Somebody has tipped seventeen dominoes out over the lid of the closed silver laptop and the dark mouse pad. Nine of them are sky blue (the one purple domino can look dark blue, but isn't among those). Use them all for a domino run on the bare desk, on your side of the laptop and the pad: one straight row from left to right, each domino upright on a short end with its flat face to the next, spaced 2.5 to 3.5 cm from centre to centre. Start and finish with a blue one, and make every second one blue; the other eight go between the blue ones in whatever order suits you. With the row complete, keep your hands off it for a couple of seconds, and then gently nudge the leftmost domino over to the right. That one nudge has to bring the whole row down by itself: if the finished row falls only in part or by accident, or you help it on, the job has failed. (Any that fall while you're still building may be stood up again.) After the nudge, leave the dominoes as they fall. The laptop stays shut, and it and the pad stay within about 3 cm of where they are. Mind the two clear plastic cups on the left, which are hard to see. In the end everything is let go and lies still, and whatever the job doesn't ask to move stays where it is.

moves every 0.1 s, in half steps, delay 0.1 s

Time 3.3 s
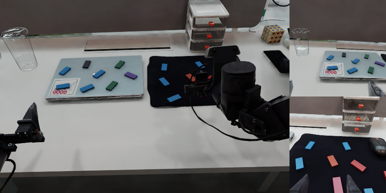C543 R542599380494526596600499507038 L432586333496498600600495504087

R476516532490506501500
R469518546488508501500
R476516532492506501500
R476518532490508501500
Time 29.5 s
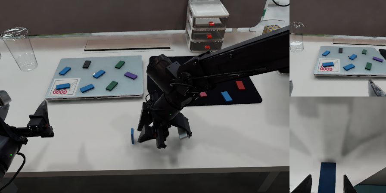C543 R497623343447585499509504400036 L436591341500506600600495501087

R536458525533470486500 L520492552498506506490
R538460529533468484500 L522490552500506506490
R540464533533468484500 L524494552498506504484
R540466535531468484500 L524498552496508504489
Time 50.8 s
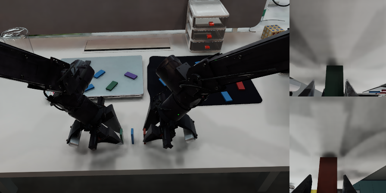C543 R500624343443582498502499400036 L484625342559581498500502600036

R527464508511490493500 L481472511518514503500
R535464517517484487500 L479470512526522506500
R539468521521478482500 L475470512531528510500
R542470527524476480500 L473470516535532511500
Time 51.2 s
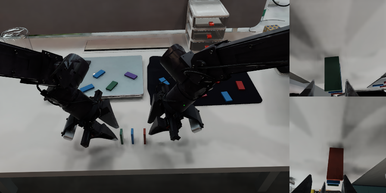C543 R504618346448585500510507401036 L481620343556583502511490599036

R544472529524476480500 L471470518535532511500
R546478533524476480500 L470472520535532513500
R545480535524476480500 L470474522535534513500
R545482537524476480500 L468476526535534511500
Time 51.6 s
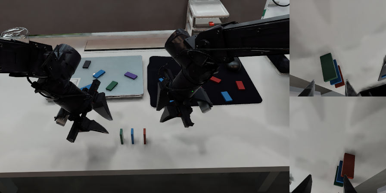C543 R512612353458590507528521406036 L475615346552585508534471589036

R543486539524474480500 L468476526537534511500
R543492541522474480505 L470476528537534513500
R543494543522476478505 L470478530537534513500
R541496545524476478500 L468480532537534513500
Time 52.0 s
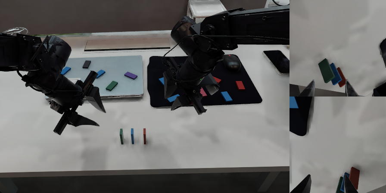C543 R519610362467593515544529415040 L470612349549586515553457573036

R541496545524476478500 L467482534537532511500
R541498547524476480500 L469482536537534511500
R541496547524476480500 L471482538539534511500
R536496549524474480500 L473482540539534511500
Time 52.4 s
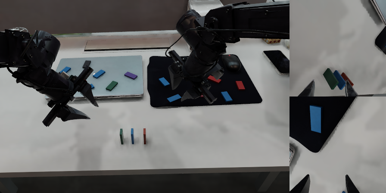C543 R525610369474594523557534425040 L465610353548585521566449555036

R534498553526474480500 L473484540539534511500
R534500553526476480500 L475486540539534511500
R536498555526476478500 L475488540539534511500
R534498555526476478500 L475488542539534511500
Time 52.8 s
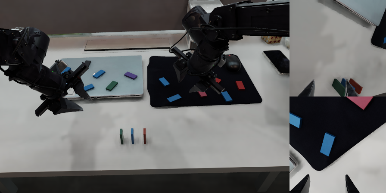C543 R532610379481592534573536442040 L459609359548583530579445526036

R534500555526476480500 L475488544539536511500
R534500557526476480500 L475490544539536511500
R534502555526476480500 L477492542539534511500
R532506555526476478500 L477492544539534511500
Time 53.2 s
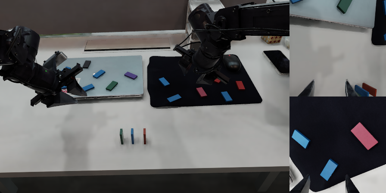C543 R537611388485589544583535457040 L455609364549580535585447502036

R532506555526476478500 L477492544539536511500
R532506555526476480500 L477494544539536511500
R532504557526476480500 L479494545539534511500
R530506556526476480500 L481496545539534511500
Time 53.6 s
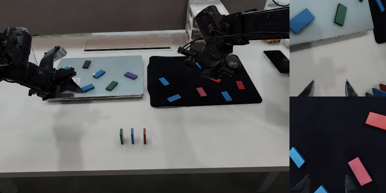C543 R543613398488583555593529477040 L451610371553574541585455472036

R528506556526476478500 L481496545541534511500
R528508556526478478500 L481498543541536511500
R528508556528478480500 L483500543541536511500
R526508556528476480500 L485502543541536511500
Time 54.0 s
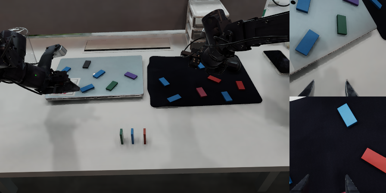C543 R547616407489576564597521492040 L447612377557570544580466450036

R524508556528476480500 L487504543541534511500
R518508551525476482500 L489504539539532509500
R515510545523478484500 L491504535535530509500
R510504529517486489500 L496498526526520506500
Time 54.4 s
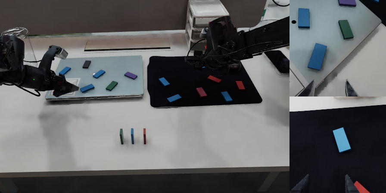C543 R551619416487568573599510509040 L445616383562564545569483430036

R508504525515488491500 L498498522524518506500
R506504527513488491500 L498500522522516504500
R506506523511490493500 L499502520520514503500
R506502521510492495500 L499500516518512503500
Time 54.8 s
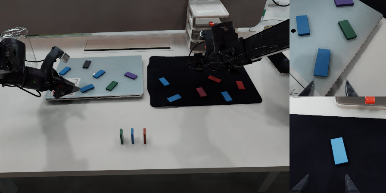C543 R552622420486564575599504515040 L445618385564562545563490423036

R504498520510494497500 L499496516516510503500
R503502518508494497500 L499498516514510501500
R503498514508496497500 L499496514512506501500
R503498514508496497500 L501496512512506501500
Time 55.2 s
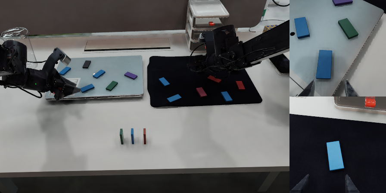C543 R552623422485562577598502518040 L446619386566561545560494420036

R501500514508496497500 L501496512514506501500
R501500510506496498500 L501498508510506501500
R501496508 L501496508508506501500
R503494508 L503494508508504499500
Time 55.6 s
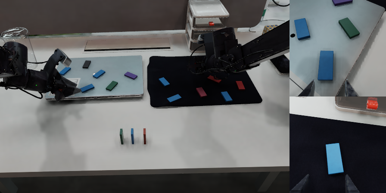C543 R552624423484561578598501519040 L446620387566560545558497419036

R504496506 L502492506508504499500
R502494506 L502492506506502498500
R502492506 L502492506506502498500
R502492504 L500494506506502498500
